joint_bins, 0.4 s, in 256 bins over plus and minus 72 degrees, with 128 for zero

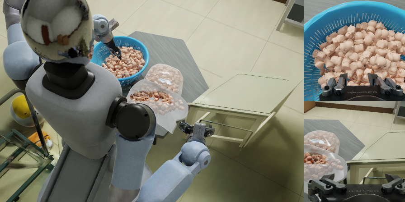R joints -113 77 72 135 18 -31 -38, 296 -339 213, 79 20 -59, 25 -97 1, 103. L joints -35 -44 94 -89 -119 37 -23, 555 231 111, 27 -10 -96, -34 -94 0, 43. Camera -345 -422 1263, 51 24 -82, 45 -89 1

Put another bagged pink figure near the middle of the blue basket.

128 128 128 128 128 128 128 255 128 128 128 128 128 128 128 109
